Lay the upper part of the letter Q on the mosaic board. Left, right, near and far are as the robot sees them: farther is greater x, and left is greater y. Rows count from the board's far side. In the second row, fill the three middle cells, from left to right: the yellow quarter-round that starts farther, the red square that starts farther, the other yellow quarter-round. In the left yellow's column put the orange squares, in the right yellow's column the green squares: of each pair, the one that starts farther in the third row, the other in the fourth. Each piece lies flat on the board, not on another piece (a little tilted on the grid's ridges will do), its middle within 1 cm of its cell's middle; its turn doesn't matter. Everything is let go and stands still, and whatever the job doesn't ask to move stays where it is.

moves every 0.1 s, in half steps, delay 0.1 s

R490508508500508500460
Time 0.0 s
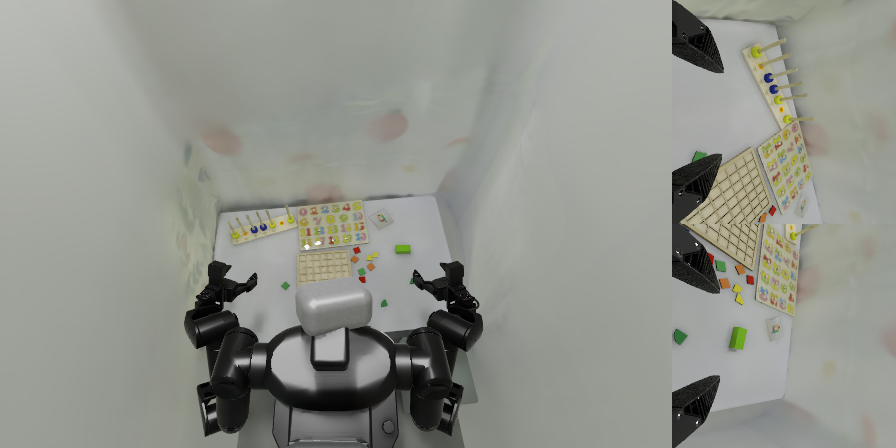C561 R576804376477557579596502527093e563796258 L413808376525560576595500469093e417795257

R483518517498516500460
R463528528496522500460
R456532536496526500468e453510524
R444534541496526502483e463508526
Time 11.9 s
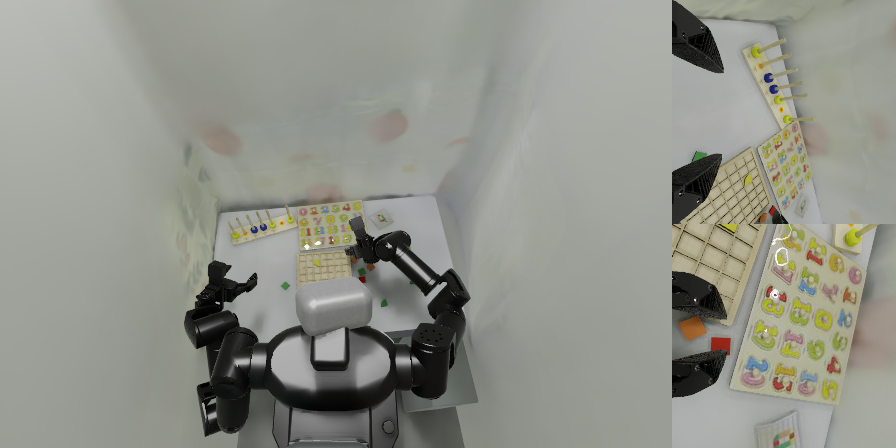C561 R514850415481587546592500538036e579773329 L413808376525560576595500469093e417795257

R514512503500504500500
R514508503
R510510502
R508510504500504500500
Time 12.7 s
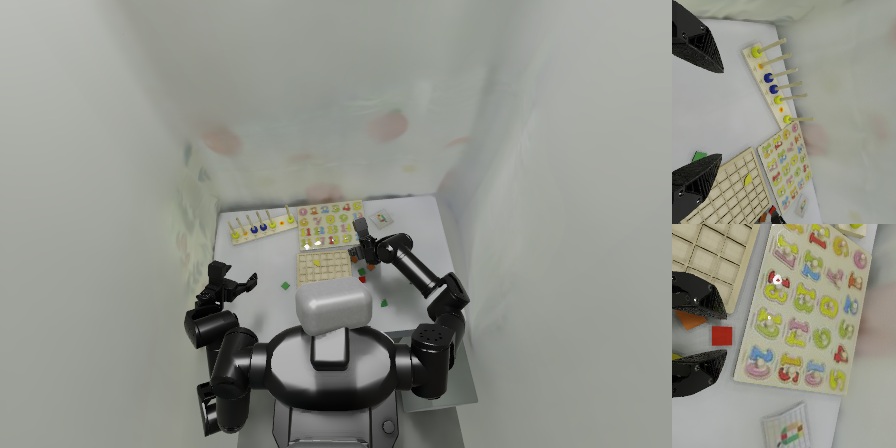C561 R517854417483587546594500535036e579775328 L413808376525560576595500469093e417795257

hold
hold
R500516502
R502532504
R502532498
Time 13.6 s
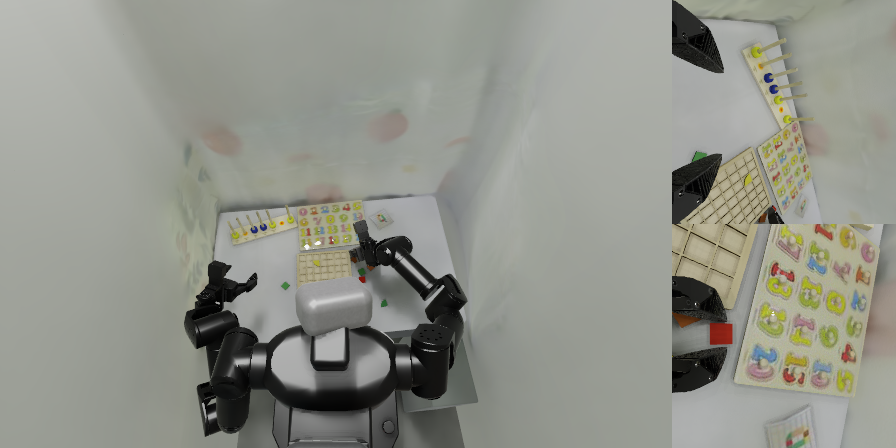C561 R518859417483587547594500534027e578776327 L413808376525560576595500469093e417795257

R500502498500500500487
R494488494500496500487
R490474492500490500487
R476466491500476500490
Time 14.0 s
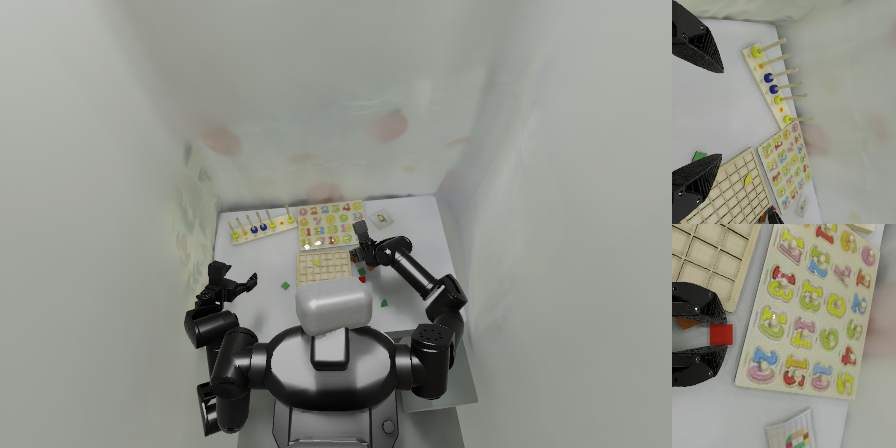C561 R517859417482587546594500535023e578776327 L413808376525560576595500469093e417795257

R466462492500466500490
R463470490502462500490
R465476490502462500490
R467486486502462498490
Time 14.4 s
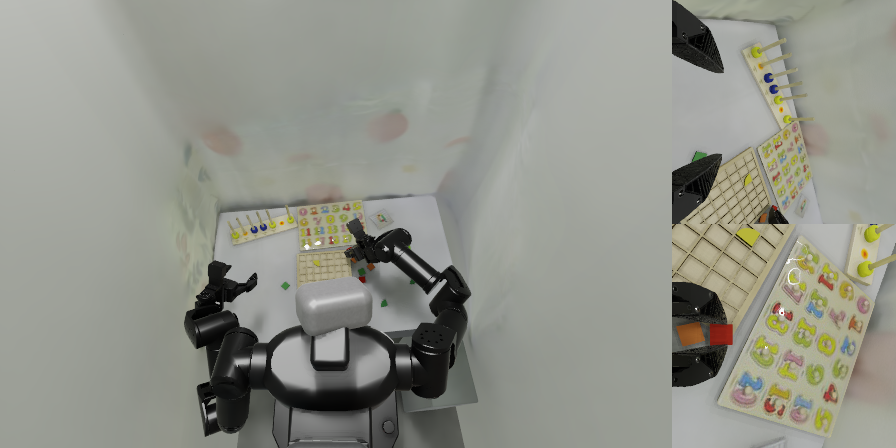C561 R509853413470587540582502557023e580770331 L413808376525560576595500469093e417795257

R463486488502462498490e495480518
R463490488502462498490e493482518
R461492486502462500490
R459494486502462500490
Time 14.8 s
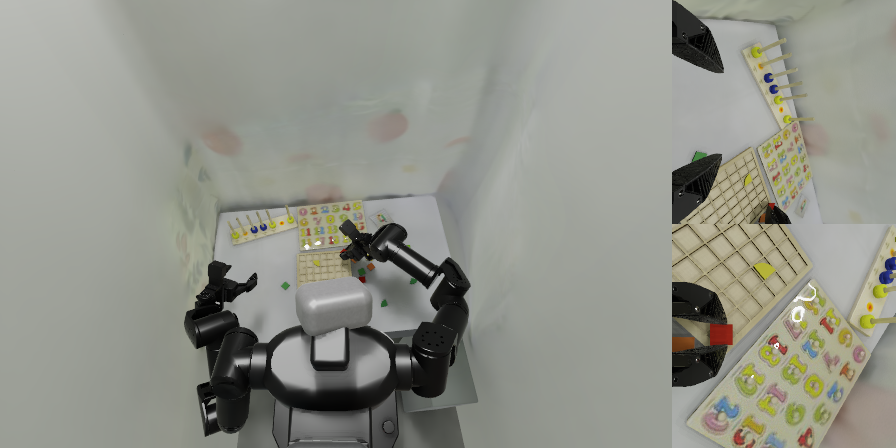C561 R502851410461587531563501578023e580766335 L413808376525560576595500469093e417795257

R463496486500462498490
R463498488500462498490
R465500490502462498490
R467504488502462498490
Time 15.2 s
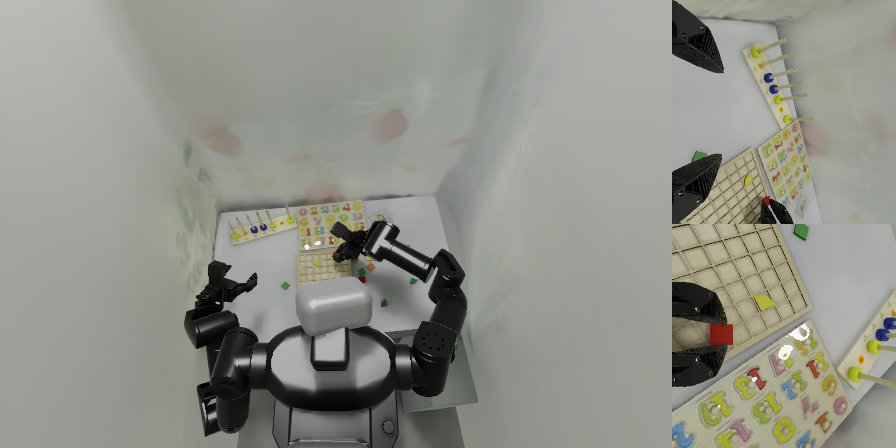C561 R493850406453586518539501592023e577761340 L413808376525560576595500469093e417795257

R467506486502462498490
R467508488502464498490
R471508489500468498490
R482508493500478498490e474506505
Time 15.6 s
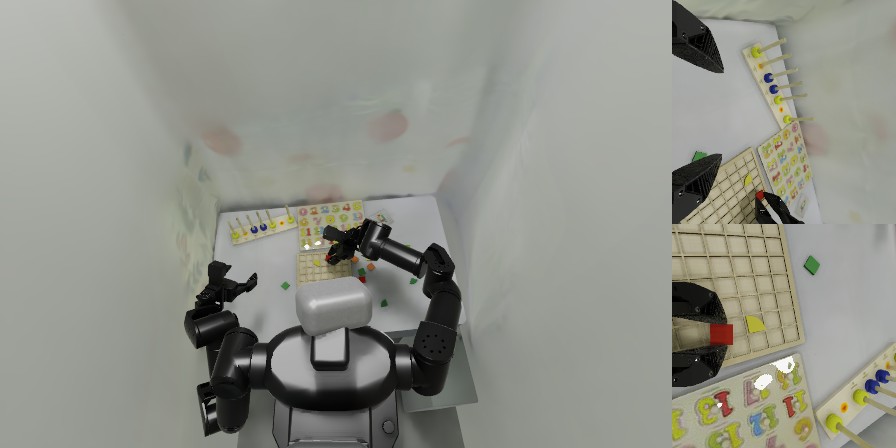C561 R487851403450586507515501599024e572759343 L413808376525560576595500469093e417795257

R488508499502484500490e480508501
R484510495500486502490
R488510495500488500490
R492508496500490498490
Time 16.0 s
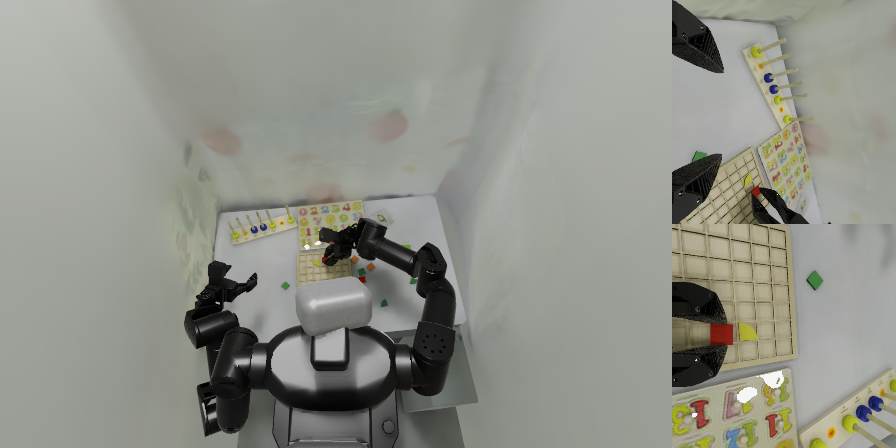C561 R482853402449586499500501600024e567760344 L413808376525560576595500469093e417795257

R496506500500494498490
R496508500500496500490
R496510500500496500490
R496512498500494500490
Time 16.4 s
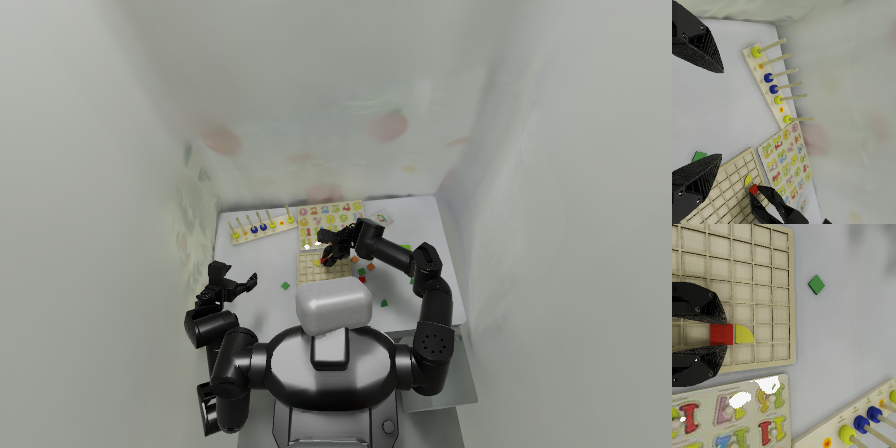C561 R481854401450586497495501600024e564760344 L413808376525560576595500469093e417795257

R498508496
R502504498
hold
hold
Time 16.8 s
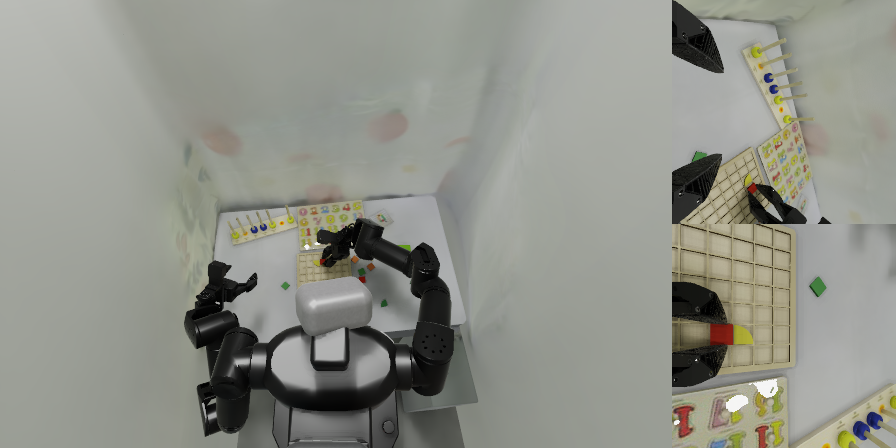C561 R481855401450586496493501600024e562761344 L413808376525560576595500469093e417795257

R502506500500500500504
R504512502
R504514500500500498507
R500510498
R498504498500500500514
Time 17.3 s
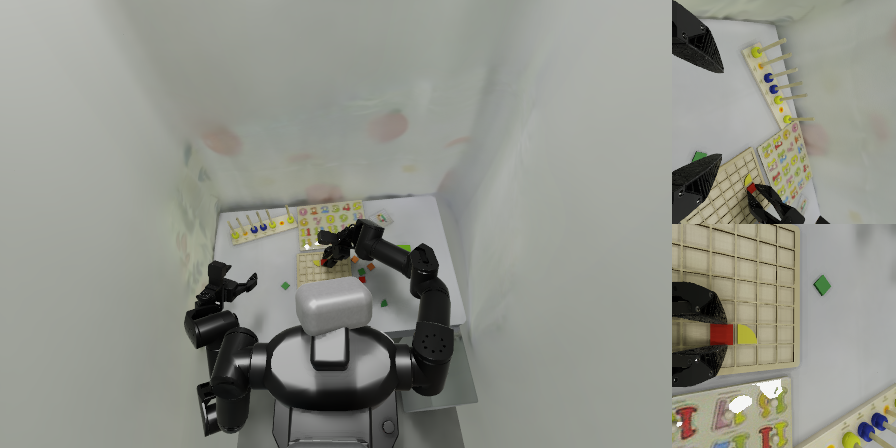C561 R481857401450587496493501600024e562761344 L413808376525560576595500469093e417795257

R500502500500500500514
R500500500500500500511
hold
hold
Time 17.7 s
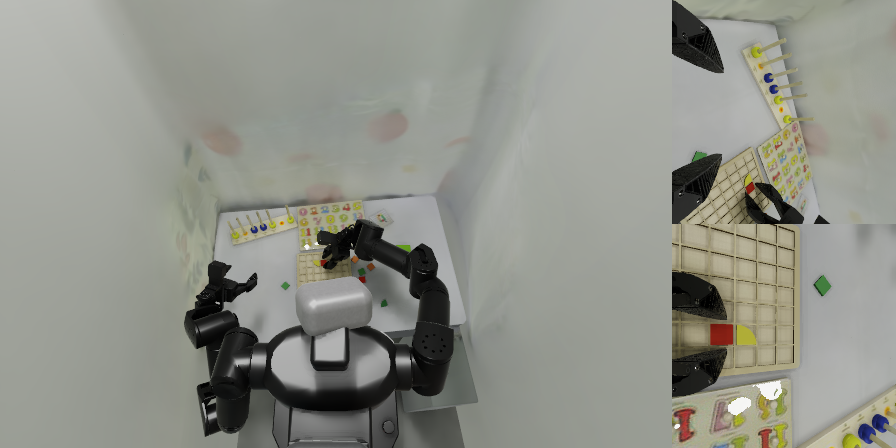C561 R481857401450587496493501600036e562761344 L413808376525560576595500469093e417795257

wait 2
R506486502
R510470502
R532458506502504500500
R549454510502506502500
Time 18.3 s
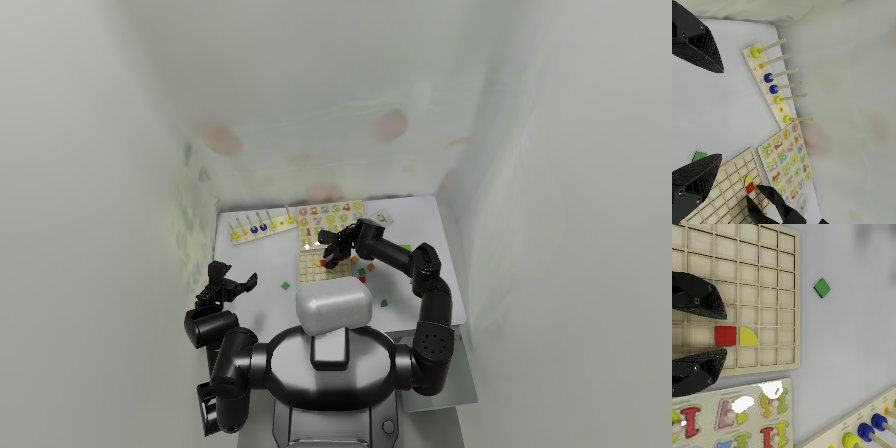C561 R483855401451587496493501600036e565760344 L413808376525560576595500469093e417795257

R561462513500508502500
R565470513500508500500
R567480511500508500500
R569484511500510502500e551502476
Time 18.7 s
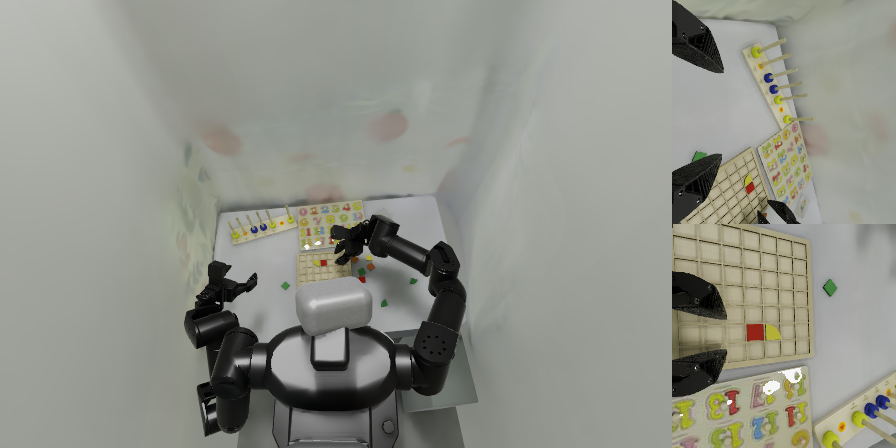C561 R496848403451587499498501600036e576756342 L413808376525560576595500469093e417795257

R571490511500510502500e549506474
R568496509500510500500
R568502507500508500500
R566502509500508502500
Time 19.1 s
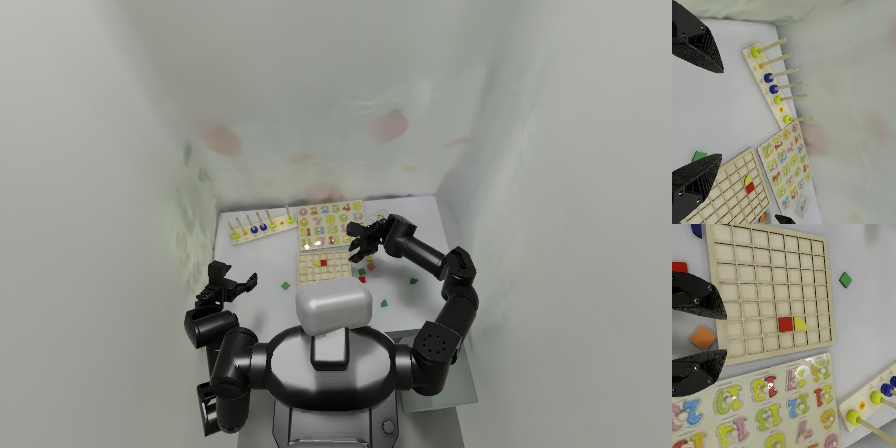C561 R510847405451587502505500600036e586756338 L413808376525560576595500469093e417795257

R542504504
R536508504500506500500
R536508504
R544510506500506500500
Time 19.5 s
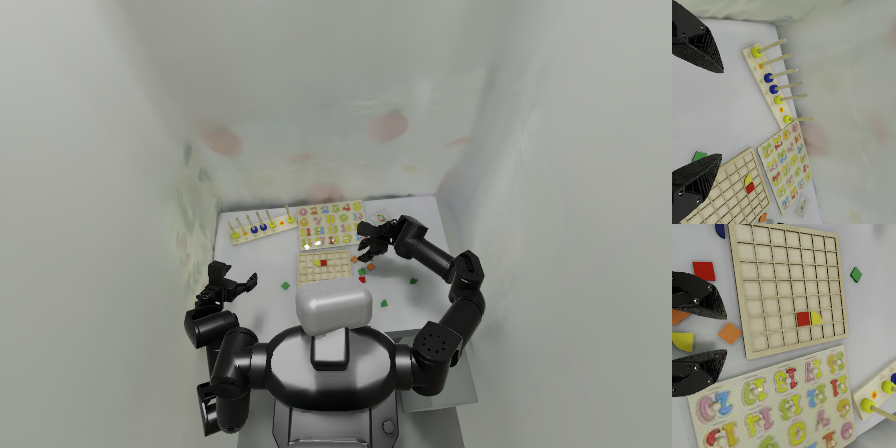C561 R519848406450587504509500600036e590756335 L413808376525560576595500469093e417795257

R528508505
R518508503
R516510503500502500500
R520512503e502514490
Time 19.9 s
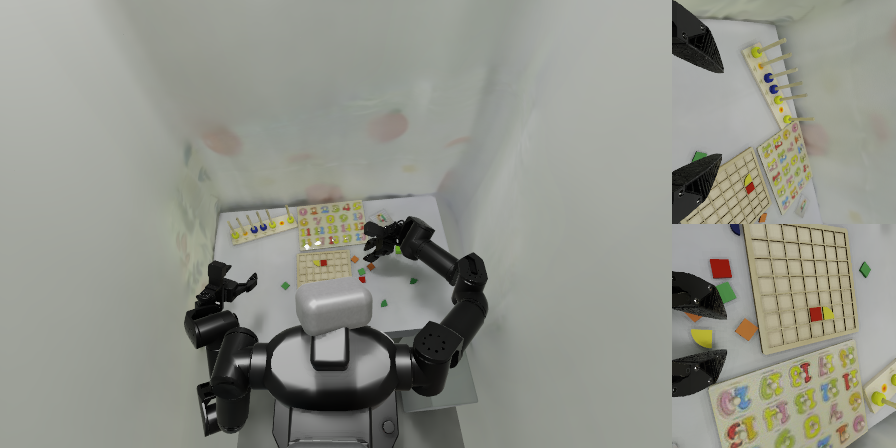C561 R525850407450587505511500599036e592756334 L413808376525560576595500469093e417795257

R516510503500502500500e502514490
R510508502
R506508502
R506510502
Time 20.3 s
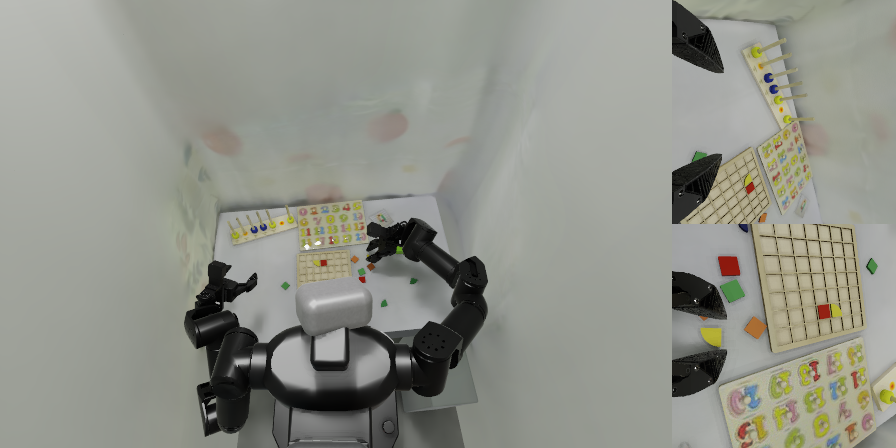C561 R528852407451587506512500599036e592758333 L413808376525560576595500469093e417795257

R504510502
R502510500500502502500
R502508500
hold
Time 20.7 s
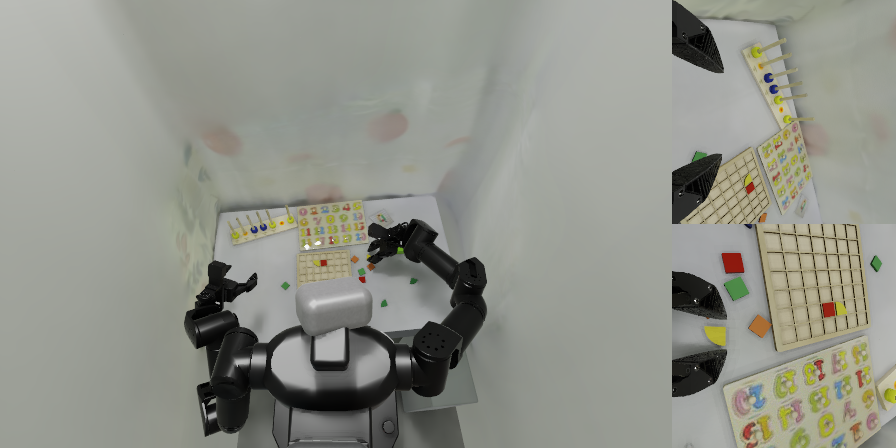C561 R529854407451587506513500599036e592759332 L413808376525560576595500469093e417795257

hold
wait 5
R498516502
R498530504
R500530502
